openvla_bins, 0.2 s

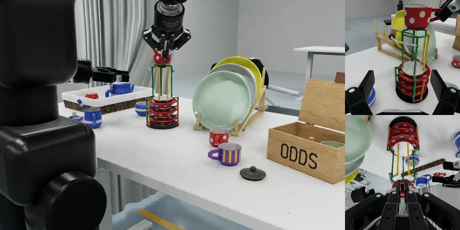R -22 -170 958, -9 58 81, -99 4 -15, 9. L -135 -119 1039, 98 9 18, 15 26 -95, 85. Camera 304, 0 -97 -26

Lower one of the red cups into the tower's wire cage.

127 131 128 128 128 128 0 128 128 128 128 128 128 247
